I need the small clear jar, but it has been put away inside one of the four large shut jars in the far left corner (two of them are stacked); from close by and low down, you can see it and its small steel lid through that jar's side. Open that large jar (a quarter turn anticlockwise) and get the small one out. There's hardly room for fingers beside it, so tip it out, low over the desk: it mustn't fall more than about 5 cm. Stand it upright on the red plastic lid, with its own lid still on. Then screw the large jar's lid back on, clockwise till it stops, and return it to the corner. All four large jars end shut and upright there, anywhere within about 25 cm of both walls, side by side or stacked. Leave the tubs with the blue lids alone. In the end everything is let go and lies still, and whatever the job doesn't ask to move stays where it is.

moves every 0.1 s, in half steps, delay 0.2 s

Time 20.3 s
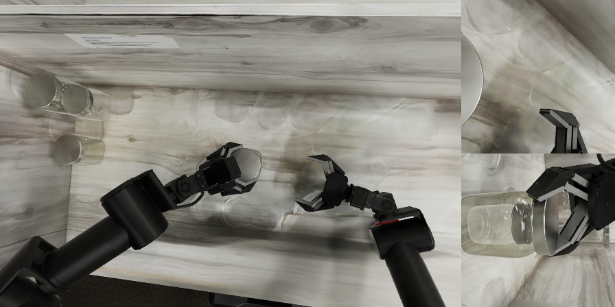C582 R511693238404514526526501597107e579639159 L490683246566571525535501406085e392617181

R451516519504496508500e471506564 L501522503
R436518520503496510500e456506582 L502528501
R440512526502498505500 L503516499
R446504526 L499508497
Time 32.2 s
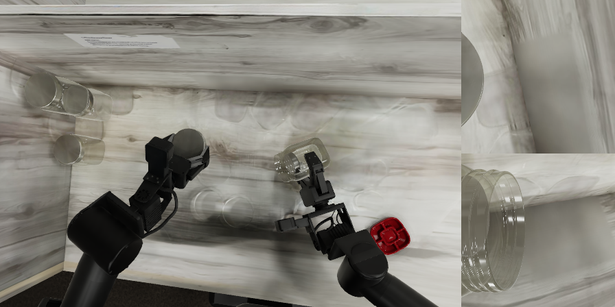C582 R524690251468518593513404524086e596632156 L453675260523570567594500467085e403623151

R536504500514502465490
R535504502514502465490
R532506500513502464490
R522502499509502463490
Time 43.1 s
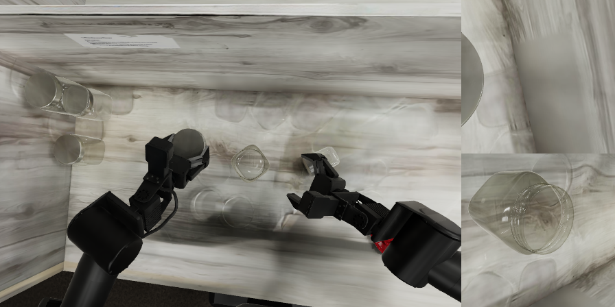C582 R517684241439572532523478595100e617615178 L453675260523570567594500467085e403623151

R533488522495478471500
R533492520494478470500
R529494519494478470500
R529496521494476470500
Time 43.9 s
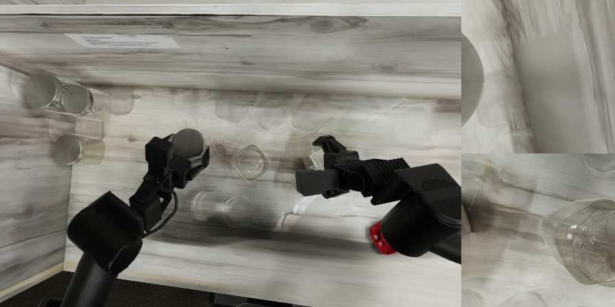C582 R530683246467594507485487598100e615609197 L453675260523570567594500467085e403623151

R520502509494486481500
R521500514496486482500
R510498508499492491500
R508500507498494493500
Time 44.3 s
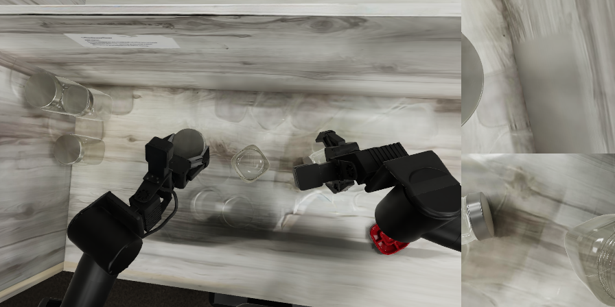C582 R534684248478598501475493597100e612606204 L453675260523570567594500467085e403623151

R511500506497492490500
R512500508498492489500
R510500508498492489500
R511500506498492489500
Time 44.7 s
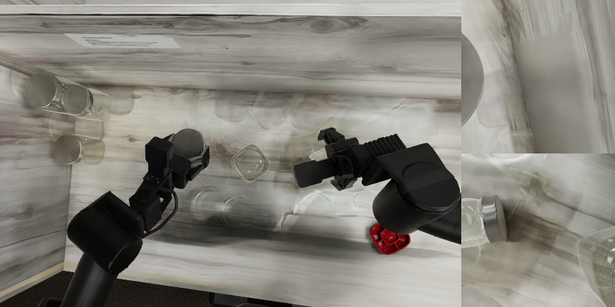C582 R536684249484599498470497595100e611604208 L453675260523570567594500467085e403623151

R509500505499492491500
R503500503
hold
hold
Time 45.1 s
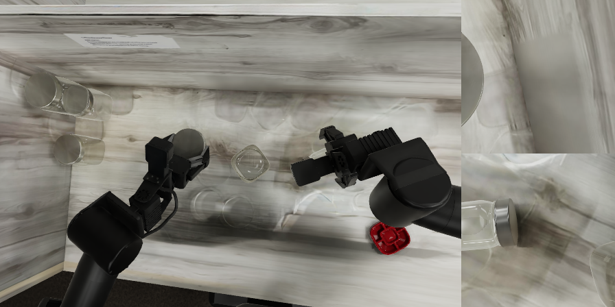C582 R538684249490599496466500594100e610603210 L453675260523570567594500467085e403623151

hold
R494528494506494489488
R488556487509486480488
R484548480503488484491
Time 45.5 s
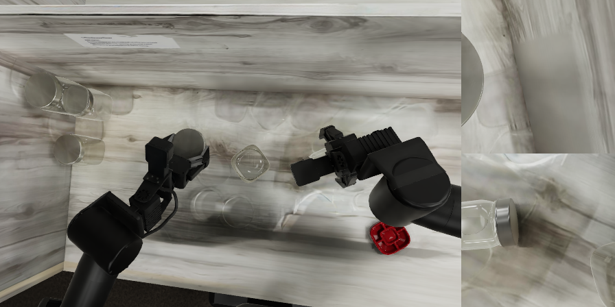C582 R537687249495600500463499593094e607604212 L453675260523570567594500467085e403623151

R491542488502492488500
R495544496505494491500
R494546492503494491500
R495534490501496492500
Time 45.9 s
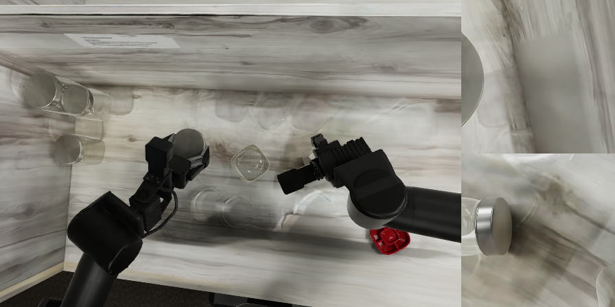C582 R535695248503600502457499590088e602607215 L453675260523570567594500467085e403623151

R496528494
R499524497
R501522496
R499518496
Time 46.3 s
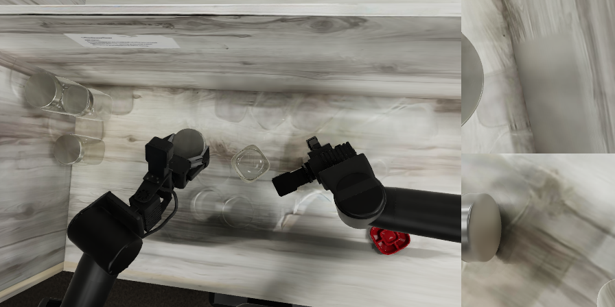C582 R535701247507600503456500590088e598610215 L453675260523570567594500467085e403623151

R499516496
R497516497
R497516497
R499514497
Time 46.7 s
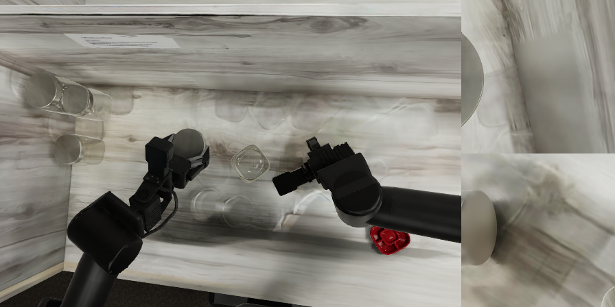C582 R535704247507600503456500590088e597611215 L453675260523570567594500467085e403623151

R499510497
R499506497
R497502497
hold
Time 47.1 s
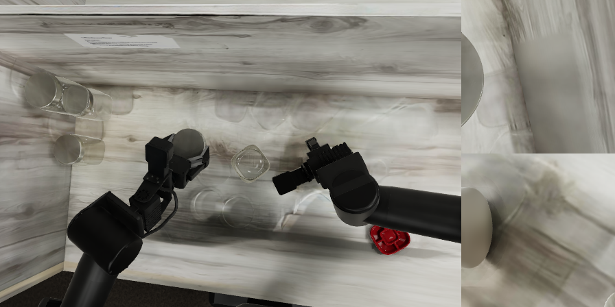C582 R535706247507600503456500590088e596612215 L453675260523570567594500467085e403623151

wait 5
R500500500502500501460
R500500500502500501460
R501500498500500500460
R502500501500500500460
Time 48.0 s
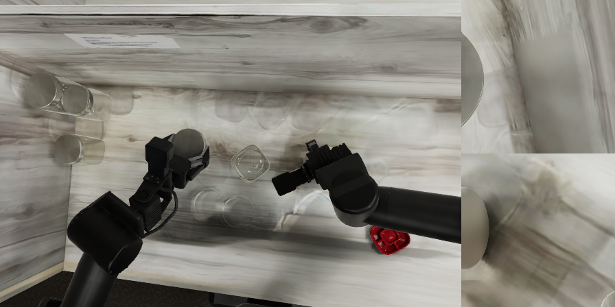C582 R534706246506600503456500590059e596612214 L453675260523570567594500467085e403623151

R502500501500500500460
R502500501500500500460
R502500501500500500460
R503462497502508513490
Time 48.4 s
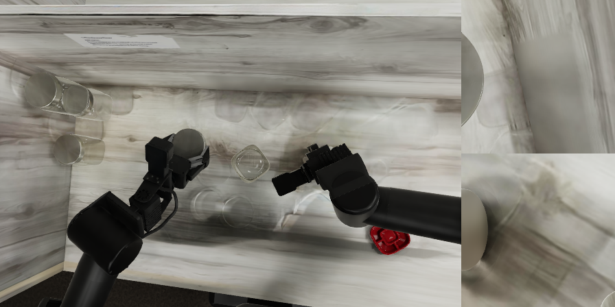C582 R535706246506600503456500590056e599611213 L453675260523570567594500467085e403623151

R505426493506518525490
R518434485508522530490
R525460471508522532490
R535478459506522532490
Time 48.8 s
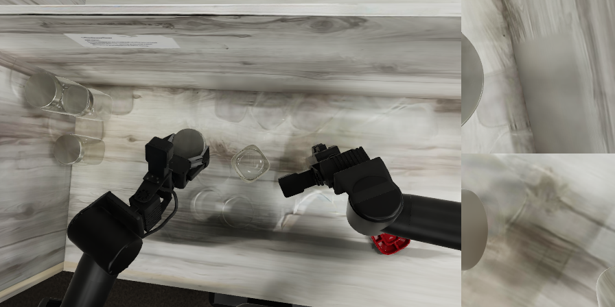C582 R536696246492599508465490593056e607609207 L453675260523570567594500467085e403623151

R536480458506522530490
R539484456505522529490
R537484456504522531490
R540484459505522529490
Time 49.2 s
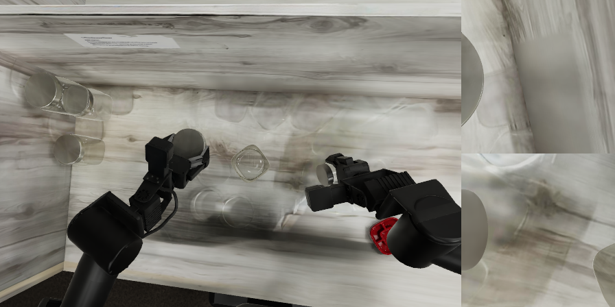C582 R543691237469594517486478597056e623602188 L453675260523570567594500467085e403623151

R540484459505522527490
R540484459506522530490
R541486457506520530490
R547494457505522527490
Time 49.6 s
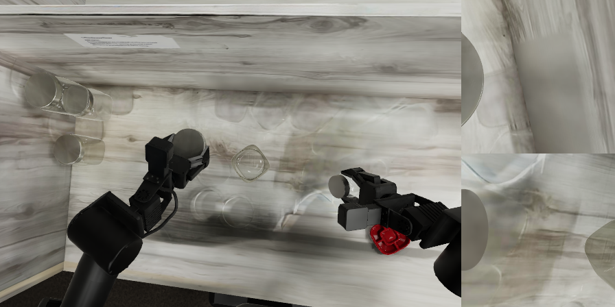C582 R548687231453584527504472596056e631593175 L453675260523570567594500467085e403623151

R544498458503522527490
R543502456503520529490
R542504458503522529490
R543510456503522527490
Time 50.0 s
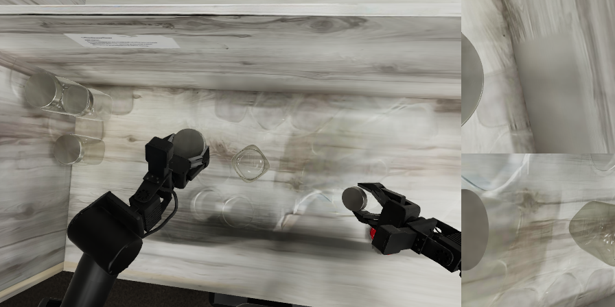C582 R555684225440570539525470592056e635583167 L453675260523570567594500467085e403623151

R539510456505522527490
R539514456503522529490
R536514458503520529490
R537518460505520529490
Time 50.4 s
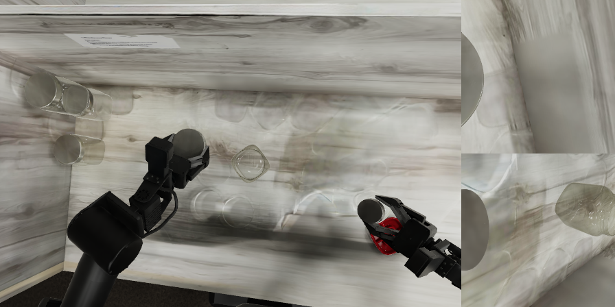C582 R563684218434554552545474585056e634584164 L453675260523570567594500467085e403623151

R535520459505520529490
R534522457505520529490
R532520458505522529490
R532522458505522529490e454584463
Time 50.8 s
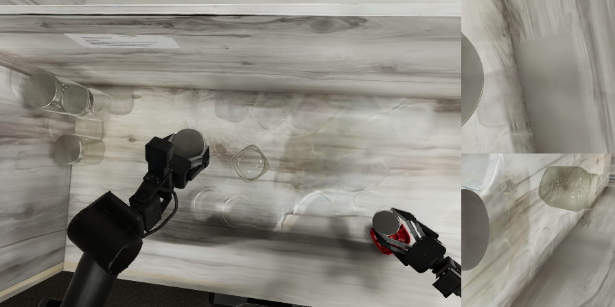C582 R571685211433533566565483574056e629597160 L453675260523570567594500467085e403623151

R532522458505520529490e441592458
R530524462503520527490
R524522468503516522490
R516520474502512518490
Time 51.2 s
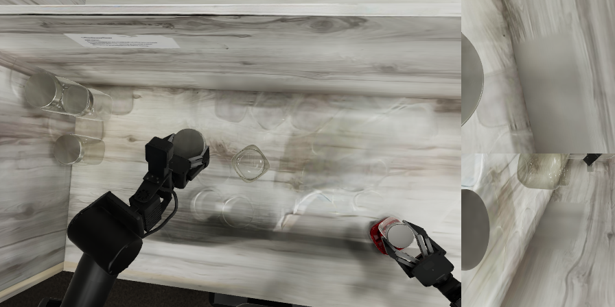C582 R577688205437518576576494564056e620611155 L453675260523570567594500467085e403623151

R504514482501506509490
R509512486501508504490e459520447
R510518491
R507518498
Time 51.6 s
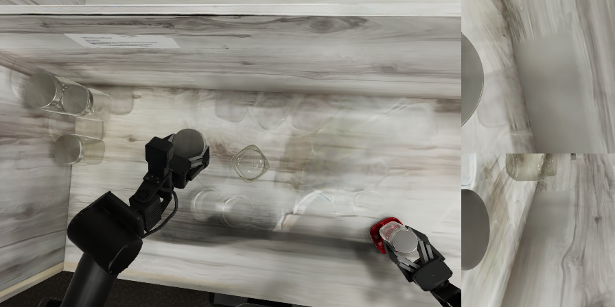C582 R579691201440512579579499561056e608622147 L453675260523570567594500467085e403623151

R501514498501502503490
R500512500
R499512497
R503512499
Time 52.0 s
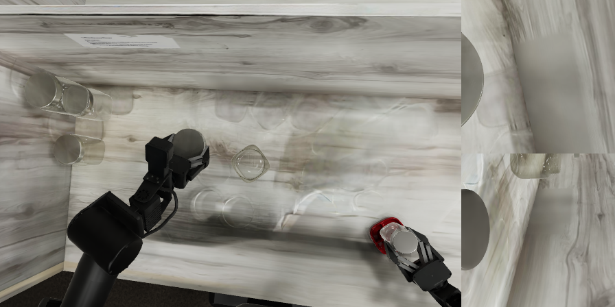C582 R580694201441511580580500560056e603625145 L453675260523570567594500467085e403623151

R501508498
R500502500e489502488
Re496498488
hold
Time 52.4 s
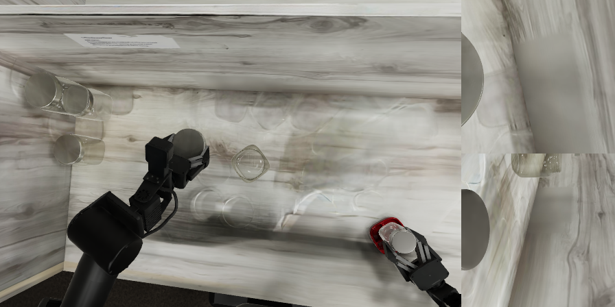C582 R580695201440511579580499560056e600627144 L453675260523570567594500467085e403623151

hold
hold
hold
hold
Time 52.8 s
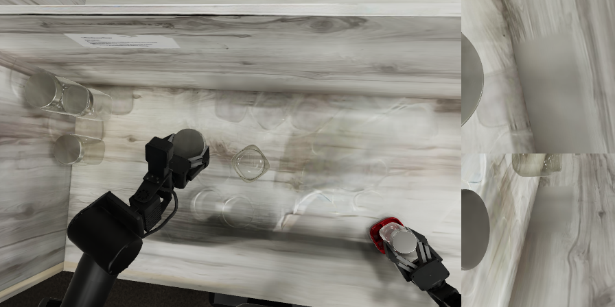C582 R580695201441511580580500559056e599627143 L453675260523570567594500467085e403623151

hold
R498502499500502500540
R498502499500502500540
R500500500500500500540
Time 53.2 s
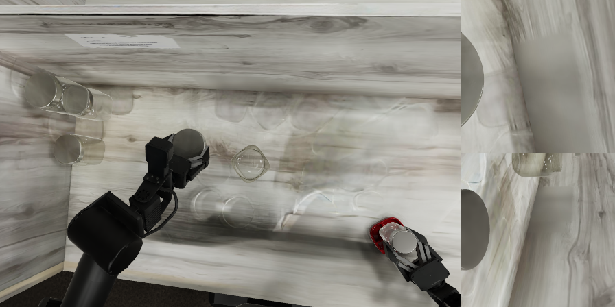C582 R580695201441511580581500559059e599627143 L453675260523570567594500467085e403623151

R504498501500500500527
R509464493491500495514e574428464
R512430485485500488506e627364453
R520400479481500481500e649322468
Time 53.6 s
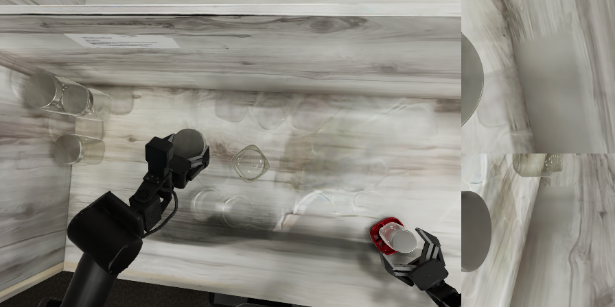C582 R579694201441513580581502559105e605620141 L453675260523570567594500467085e403623151

R508390477481496483500e635314507
R465418490486494491500e582372525
R435458503491496497500
R437476512
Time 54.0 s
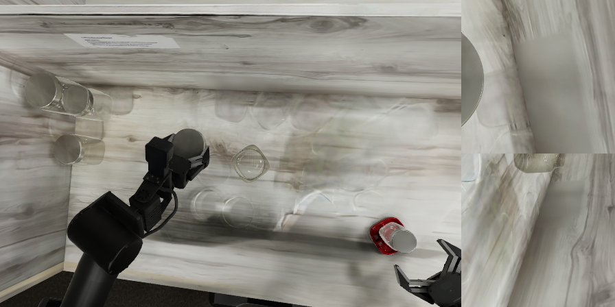C582 R578677199444530577581499559106e625595139 L453675260523570567594500467085e403623151

R438484519
R433494523
R429496528
R430496531
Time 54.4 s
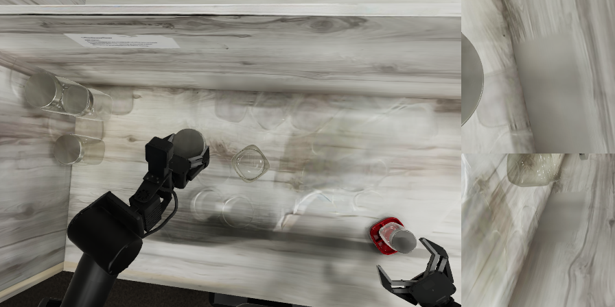C582 R565676202444531577581499559106e627592140 L453675260523570567594500467085e403623151

R430496531
R430494531
R428494530
R428496530
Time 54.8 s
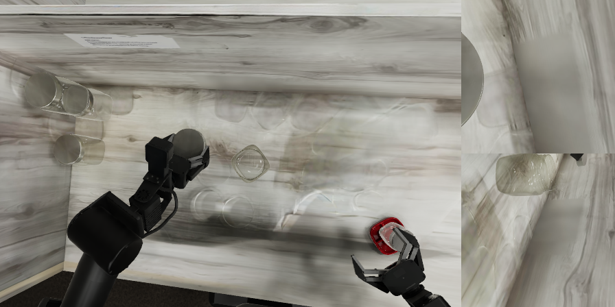C582 R552676207444532577581499559106e624597138 L453675260523570567594500467085e403623151

R429496528
R429500528
R429504528
R430506531503500503500e448552478
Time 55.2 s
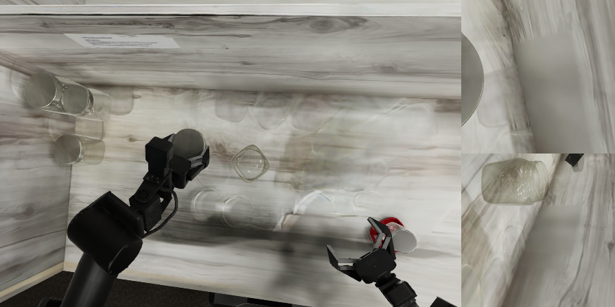C582 R538678212444531577581499559106e617605135 L453675260523570567594500467085e403623151

R430510531504500506500e441556479
R434516530506502506500
R435520528505502504500
R435522528505500504500
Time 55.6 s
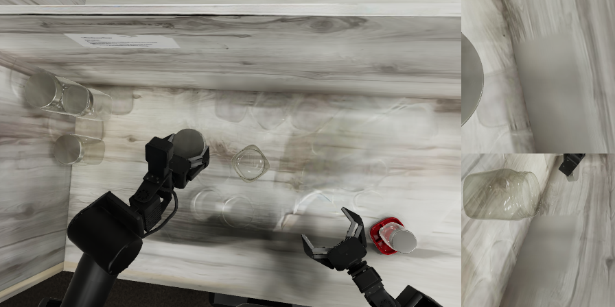C582 R526680217443528578581500559106e609614132 L453675260523570567594500467085e403623151

R435522528505500504500
R440522526505500504500
R458514517
R468510514504500501500
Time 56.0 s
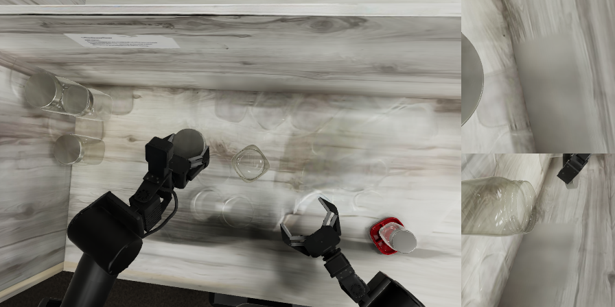C582 R513685222443525578581500559106e598623134 L453675260523570567594500467085e403623151

R468510512
R468508512503500503500
R475508512e467518503
R480506510e472514501
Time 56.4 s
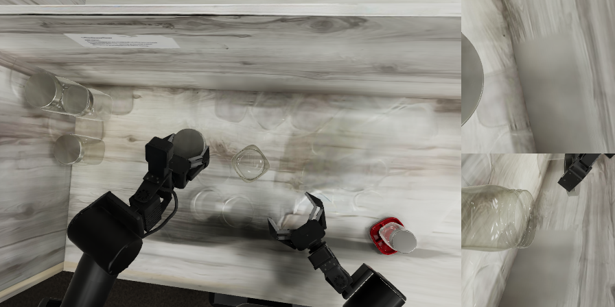C582 R507688224443523579581500559106e591628135 L453675260523570567594500467085e403623151

R484504509
R487506506502502501500
R487504506
R488502504
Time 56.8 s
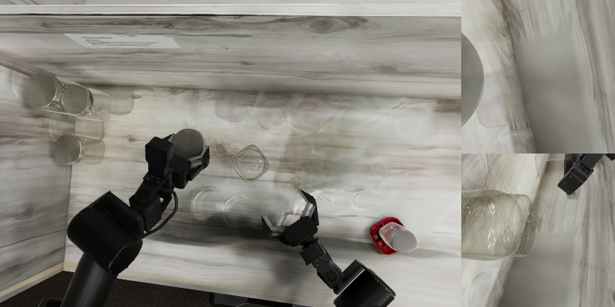C582 R504689225443522579581500558106e587630136 L453675260523570567594500467085e403623151

R487502506
R490502505502500501500
R492500504
R497498503
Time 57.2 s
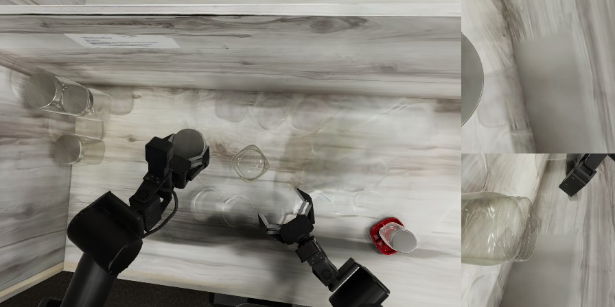C582 R502690226443522579581500558106e585631136 L453675260523570567594500467085e403623151

R499496502
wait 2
R481508523507500505500 L524500492
R465520545512500508500 L546500484
R458528559512500508500 L564498480
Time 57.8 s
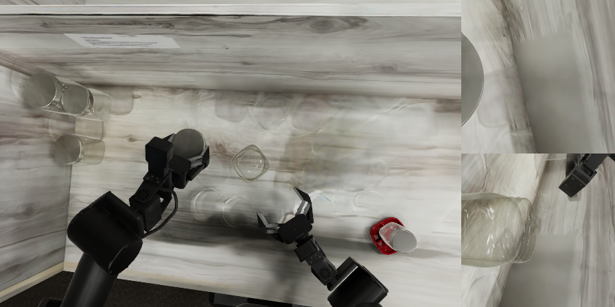C582 R501690227443519580582500558106e582633139 L453675260522571567595501467085e404624151

R473518541509498505500 L544496490
R470514543507498505500 L551496488
R463518551507500505500 L561498483
R463512551507500505500 L566498481
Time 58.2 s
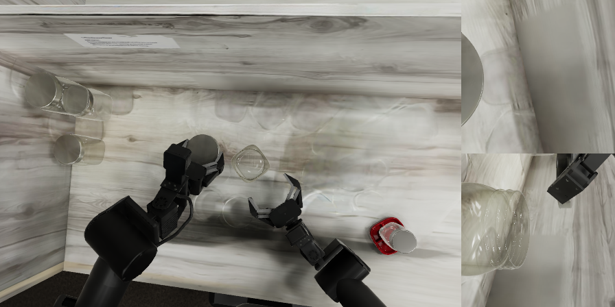C582 R493695238442510581581500558106e571639151 L464676256522571567595501468085e409627150

R466506548e472510560 L565496483
R470506543e485506554 L563496484
R469500540 L564496482
R481500523 L539496490
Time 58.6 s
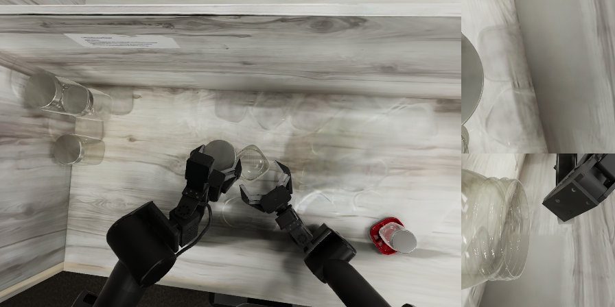C582 R488697246442508581581500558106e565641159 L475676252522571567595501467085e414630150

R493500508 L532496494
L529496495
Re516500516 L532498492
Re517500519 L525498494
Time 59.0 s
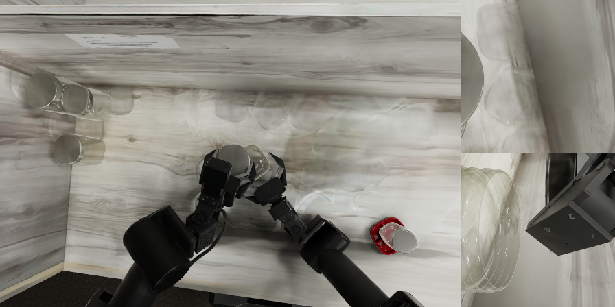C582 R485696249442507581581500558106e563641164 L482675250523571567594501467085e418632150

L521498495
L518498496
L516500497
L515500499
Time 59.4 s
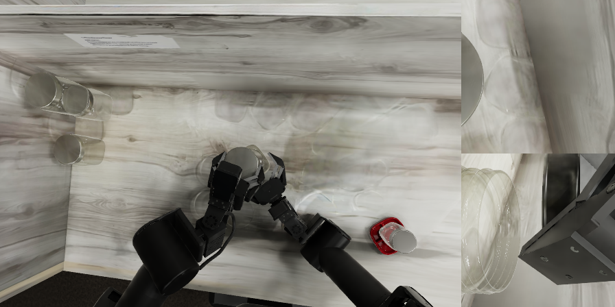C582 R485696249442507581581500558106e565641166 L486675249523570567594500467085e421633150

Re516500516 L515498499
Re515498518 L513498498
L509498499
L504498501
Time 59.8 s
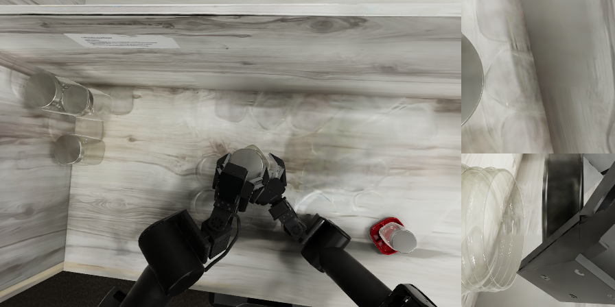C582 R485697248442508581581500559106e565641167 L488675248523571567594500467085e422633150

L501498503
hold
hold
hold
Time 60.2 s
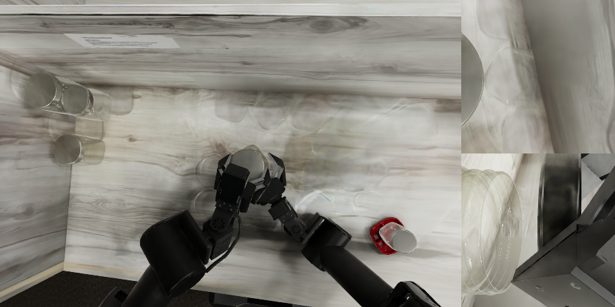C582 R485697248442508581581500558106e566641168 L489675248523571567594500467085e422634150

hold
hold
hold
R502500501500500500460
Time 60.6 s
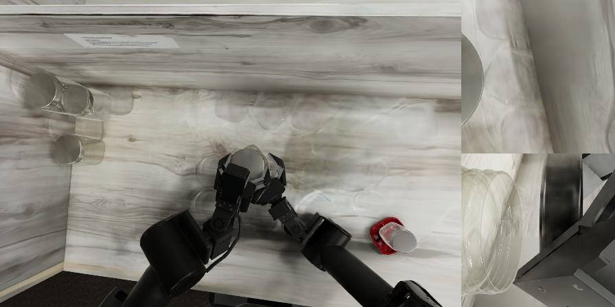C582 R485697248442508581581500558106e566641168 L489675248523570567594500467085e422634150

R500500500500500500460
R500500500500500500460
R500500500500500500460
R500500500500500500460
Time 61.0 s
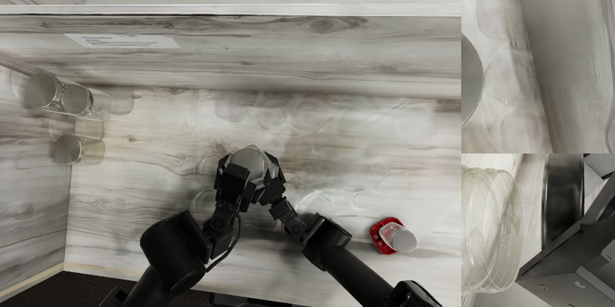C582 R485697248442508581581500558087e566641168 L489675248523570567594500467085e422634150

R500500500500500500460
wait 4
L502506501
L502510501
L503510499
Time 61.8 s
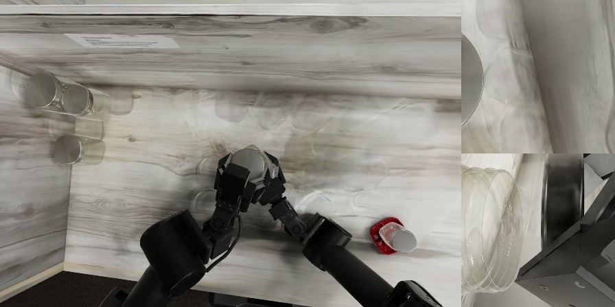C582 R485697248442508581581500558087e566641168 L489676248523570567595500467085e423634150

L502512501
L502514501
L500512500
L501512498
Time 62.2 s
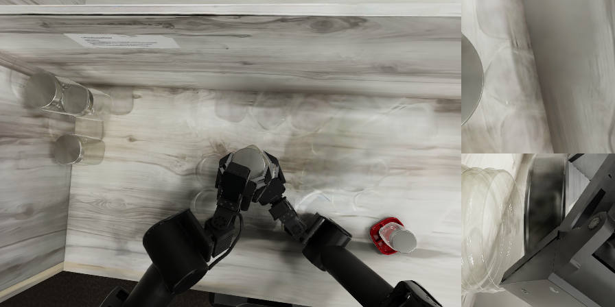C582 R485697248442508581581500558087e566641168 L489678249523570567595500467085e422634150

L500514500
L501512498
L500512500
L501514498
